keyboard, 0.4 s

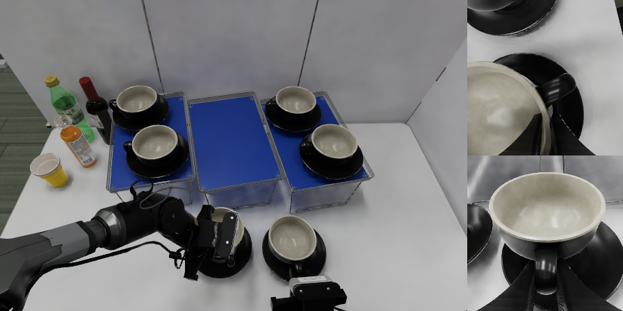R 134 654 193, -12 43 89, 99 5 11, 15. L -41 630 230, 37 93 4, -20 13 -97, 7. Camera 732, 0 79 61, 100 0 0

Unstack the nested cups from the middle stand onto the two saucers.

R> d1 x15 L> a1 f1 w1 e1 x7
